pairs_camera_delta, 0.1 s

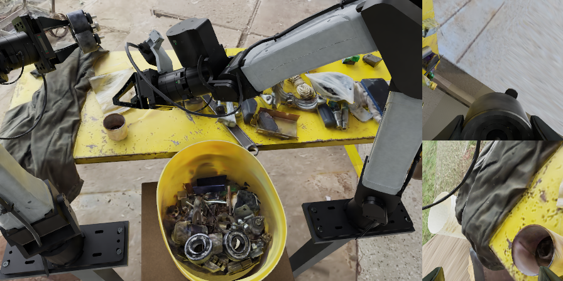R -164 -80 589, -92 18 35, 35 -6 94, 54. L -277 -215 599, 67 -48 57, -27 -87 -42, 38. Camera 567, 6 -57 -82

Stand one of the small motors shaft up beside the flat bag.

R: position x=-11 y=-43 z=-5 rotation rx=-5.4 ry=-10.0 rz=+11.9 grip=+1 | L: position x=-8 y=+1 z=-3 rotation rx=-4.0 ry=+4.3 rz=-4.3 grip=-38
